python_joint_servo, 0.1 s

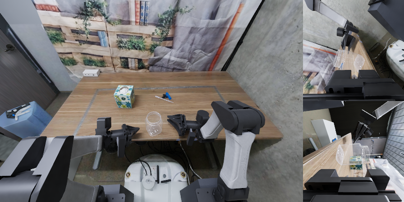R joints 0 124 35 74 -80 -101, 374 -88 61, 16 99 -4, 9 3 100, 30. L joints -1 89 27 14 67 109, 311 104 68, 24 -92 -30, -51 14 -85, 0. Camera -16 33 627, 69 -2 -72, -5 -100 -1
right.servo_j([0.006, 2.172, 0.614, 1.287, -1.400, -1.757])
right.gripper.move(0.030)
left.servo_j([-0.021, 1.553, 0.473, 0.237, 1.163, 1.902])
left.gripper.move(0.000)

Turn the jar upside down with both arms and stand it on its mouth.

right.servo_j([-0.004, 2.149, 0.598, 1.243, -1.427, -1.800])
right.gripper.move(0.031)
left.servo_j([-0.023, 1.580, 0.463, 0.237, 1.184, 1.937])
